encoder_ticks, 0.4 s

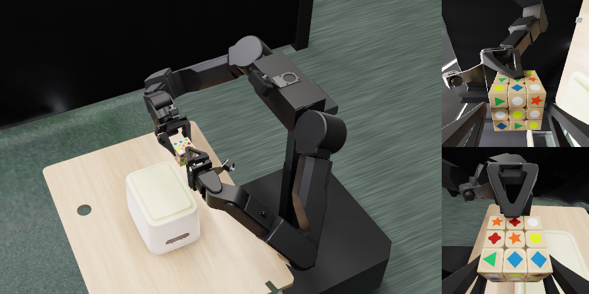R joints -54 33 42 -109 -86 29 61, 478 -14 287, -1 90 -43, 100 1 -1, 56. L joints 36 -31 -26 117 -35 -38 42, 474 28 285, 1 -100 1, 0 -1 -100, 71. Torso joints 157. Base. Camera 1050 1300 1799, -33 -61 -73, -88 48 0
1438,2428,2531,806,1071,2373,2747,56,2460,1691,1753,3384,1648,1611,2525,71,157,0,0,2048

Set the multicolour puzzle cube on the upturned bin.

1438,2426,2530,806,1071,2373,2747,42,2461,1691,1753,3388,1650,1604,2509,74,157,0,0,2048
